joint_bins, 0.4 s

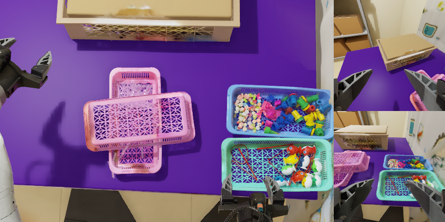R joints -149 -77 93 -131 10 16 0, 255 -209 142, 80 11 -59, 13 -99 -1, 79. L joints 92 -82 -117 -117 27 52 -61, 458 315 271, 78 -19 -59, -23 -97 0, 79. Camera 133 -36 1343, 21 3 -98, 15 -99 0

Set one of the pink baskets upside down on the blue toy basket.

128 128 128 128 128 128 128 255 147 125 123 128 120 80 129 255
